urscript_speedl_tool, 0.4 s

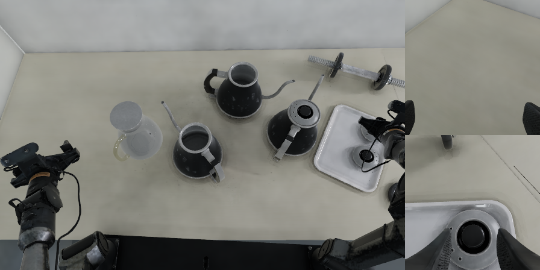R 528 780 358, 36 72 59, 85 0 -52, 41. L -435 689 249, -39 57 72, 88 0 48, 98. Camera 869, -3 92 40, 100 3 0

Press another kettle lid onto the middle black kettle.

speedl(in_tool([-0.031, 0.000, 0.062, 0.00, -0.01, 0.01]), a=5) # right
rq_move(147) # right
speedl(in_tool([0.000, 0.000, 0.000, 0.00, 0.00, 0.00]), a=5) # left
rq_move(2) # left
